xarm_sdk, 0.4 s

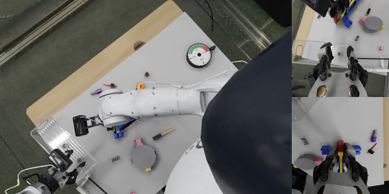R 363 139 59, 11 23 -97, 90 -44 0, 16. L 309 300 119, 16 -75 -64, -98 -21 0, 45. Camera 189 84 1082, 14 -12 -98, -63 -78 0
right.set_servo_cartesian([362.6, 138.5, 59.0, -179.8, -14.7, 64.2])
right.set_gripper_position(114)
left.set_servo_cartesian([309.4, 300.3, 118.6, -179.9, -50.1, -78.0])
left.set_gripper_position(319)

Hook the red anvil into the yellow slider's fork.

right.set_servo_cartesian([362.8, 136.7, 57.5, -179.8, -14.7, 64.2])
right.set_gripper_position(191)
left.set_servo_cartesian([309.5, 300.2, 118.7, -179.8, -50.1, -78.1])
left.set_gripper_position(324)
